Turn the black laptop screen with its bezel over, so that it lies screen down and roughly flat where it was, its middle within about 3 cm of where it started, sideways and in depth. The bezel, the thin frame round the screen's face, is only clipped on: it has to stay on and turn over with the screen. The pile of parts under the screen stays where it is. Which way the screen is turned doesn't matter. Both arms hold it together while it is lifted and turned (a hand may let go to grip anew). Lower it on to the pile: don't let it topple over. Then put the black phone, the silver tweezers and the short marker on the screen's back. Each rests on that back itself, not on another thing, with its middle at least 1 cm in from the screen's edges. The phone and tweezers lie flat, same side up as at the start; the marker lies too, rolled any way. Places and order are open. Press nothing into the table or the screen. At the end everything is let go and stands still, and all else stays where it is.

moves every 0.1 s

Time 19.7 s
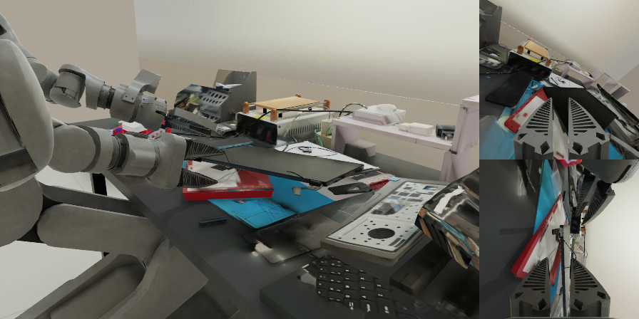C520 R483581442563536569521407529055e438521308 L478571483591537516534453419038e340503513

R482496481e483492482 L502501517533513514508
R482498480e480491481 L504500518533514514506
R483499487492492498500 L505498519533516514508
R491492496485484493500 L505497519532516514506
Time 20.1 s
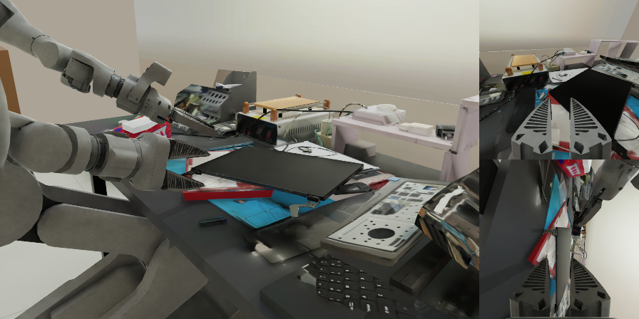C520 R477580435560539570516409537055e437515301 L479572488586549517518502402048e343493518

R500484499480479489500 L505497521532517514508
R502482499476476488500 L505498520531518514506e510485506
R502484499476477489500 L505498519530519513508e511488505
R504484500478479489500 L503503514529520514506
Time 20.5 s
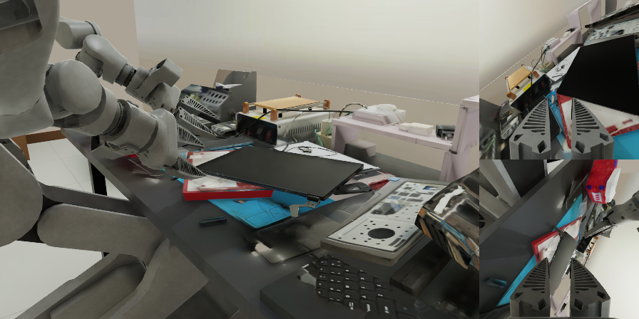C520 R477575434544555571487426566055e449497297 L480573496579558518487545412057e348487521

R503487501483484491500 L504501515528521515508
R502491500487488493500 L506497517527522514505
R498495500489489496500 L507496518527522513507
R491503496488488499500 L507496519526523513506
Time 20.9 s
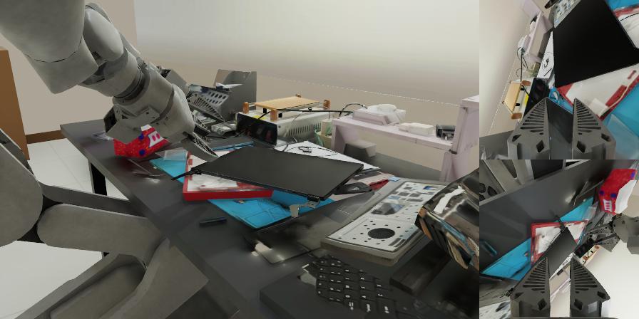C520 R481567436541561567468441574055e454492297 L480577500571568517449567446066e357480523

R484512490486488500500e493498496 L509495519525524513508
R484515487484487500500e496503499 L511492522525524513506
R485516486478484497496 L512491518524525512508
R487516487473482495500 L513491517523526512506
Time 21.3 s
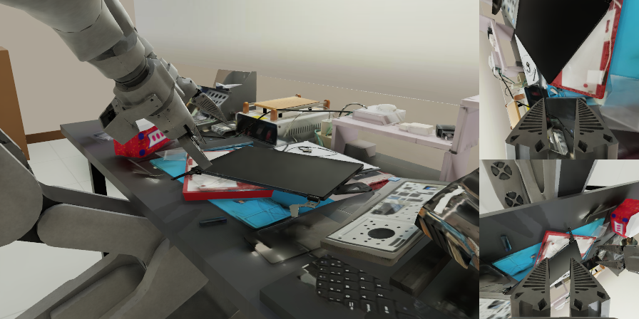C520 R477573431532576556452462579052e455495300 L480579507562576519423564493076e367469524

R503501498473481491493e515566552 L511494516522528513509
R507500502472481491495e551528568 L511495516521529513507
R512505492474487500491 L509498516520529514509e517476496
R527512469470493507494e575441551 L508500515520529514507e520479494
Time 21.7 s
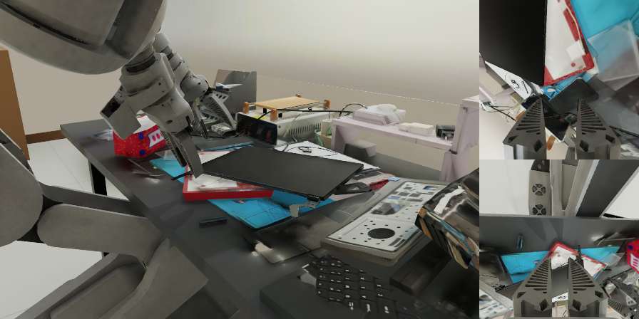C520 R473579428523590536437486576041e465506315 L482580513553582518420542543087e375458522

R537516447472501518493e557435528 L503505513519530515509
R543516431475509529495e539439512 L503505513518531515507
R542511436480519532500e525455506 L504504512516530514500
R539503456487526527500e514477508 L504506510515529514500
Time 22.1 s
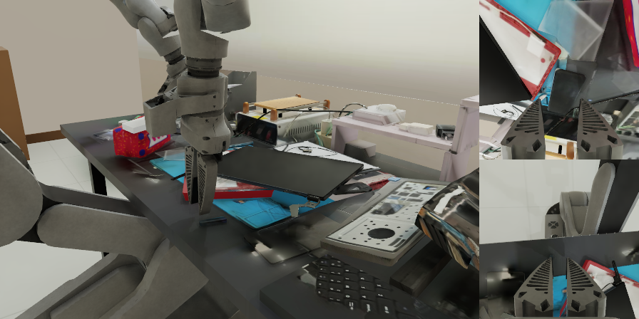C520 R480588405489599507454489588034e477492321 L482584518543588518442512580094e385451518

R524502484493520513500 L504507506511521510500
R508506495494514504500 L503508503506514506500
R500504500496508501500 L501505502503507503500
R499501501
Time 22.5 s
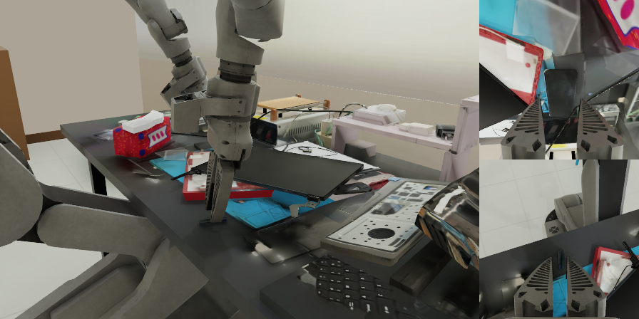C520 R484589402484599502470493595034e479491323 L483587519539590519455501590094e391449515

R498500501
R498500500
R498500500
R498500500
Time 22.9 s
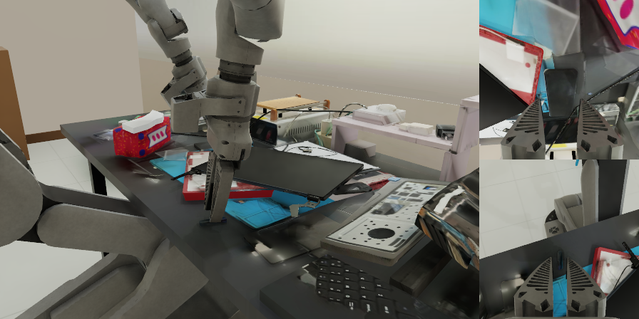C520 R484589402483599502471493595034e479491324 L483587519539590519456501590094e392449514

hold
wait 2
R499501502500498500500
R500503503500496500500
R500504502500496500500
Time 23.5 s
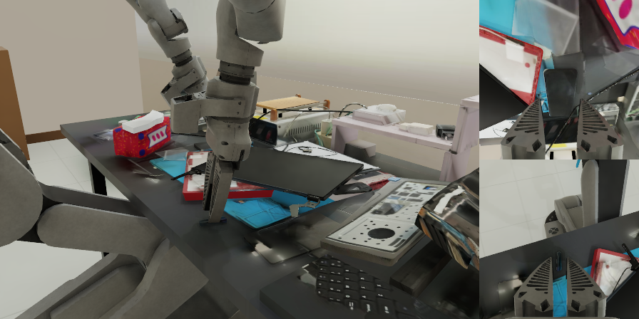C520 R483590403482598501469493595034e479491325 L483586520539590519456501590094e392449514

R501505500
R501504500e503491500
R501504500e504489500
R510498506502500498500
